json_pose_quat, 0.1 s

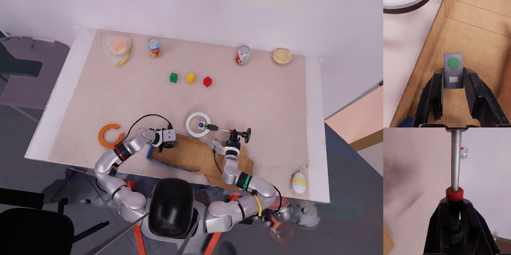R 365 -206 104, 96 -10 -26, 26 -1 97, 13. L 299 58 61, 11 -64 -76, -98 -18 1, 23. Camera 2 -39 1057, 36 2 -93, 10 -99 2
{"right": {"position": [0.365, -0.206, 0.104], "rotation": [0.455, 0.587, 0.534, 0.403], "gripper": 0.013}, "left": {"position": [0.299, 0.058, 0.061], "rotation": [0.224, 0.723, -0.599, 0.262], "gripper": 0.023}}

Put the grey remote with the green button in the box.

{"right": {"rotation": [0.455, 0.588, 0.535, 0.403], "gripper": 0.000}, "left": {"position": [0.293, 0.034, 0.054], "rotation": [0.240, 0.676, -0.653, 0.244], "gripper": 0.000}}
